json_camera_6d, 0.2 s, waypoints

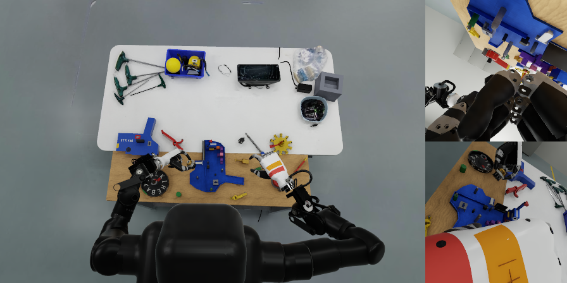R 154 92 1125, -84 2 54, -14 -97 -19, 39, tips -41 123 186, -42 181 202, -46 125 145, -65 132 133, -87 137 128. L -99 96 1217, 91 27 31, -3 -71 70, 38, tips 36 102 196, 38 174 208, 41 119 149, 61 124 139, 84 127 136. Camera 1306, 0 -29 -96
{"right": {"position": [0.154, 0.092, 1.125], "rotation": [-0.522, 0.236, -0.819, -0.143, -0.972, -0.189], "gripper": 0.039, "thumb": [-0.041, 0.123, 0.186], "index": [-0.042, 0.181, 0.202], "middle": [-0.046, 0.125, 0.145], "ring": [-0.065, 0.132, 0.133], "little": [-0.087, 0.137, 0.128]}, "left": {"position": [-0.099, 0.096, 1.217], "rotation": [-0.410, 0.651, 0.639, -0.027, -0.709, 0.705], "gripper": 0.038, "thumb": [0.036, 0.102, 0.196], "index": [0.038, 0.174, 0.208], "middle": [0.041, 0.119, 0.149], "ring": [0.061, 0.124, 0.139], "little": [0.084, 0.127, 0.136]}}

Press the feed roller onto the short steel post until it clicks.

{"right": {"position": [0.133, 0.095, 1.125], "rotation": [-0.506, 0.227, -0.832, -0.124, -0.974, -0.190], "gripper": 0.046, "thumb": [-0.041, 0.123, 0.186], "index": [-0.043, 0.180, 0.202], "middle": [-0.046, 0.125, 0.145], "ring": [-0.065, 0.132, 0.133], "little": [-0.087, 0.137, 0.128]}, "left": {"position": [-0.090, 0.096, 1.211], "rotation": [-0.338, 0.704, 0.625, 0.000, -0.664, 0.748], "gripper": 0.000, "thumb": [0.036, 0.102, 0.196], "index": [0.038, 0.174, 0.208], "middle": [0.041, 0.119, 0.149], "ring": [0.061, 0.124, 0.139], "little": [0.084, 0.127, 0.136]}}
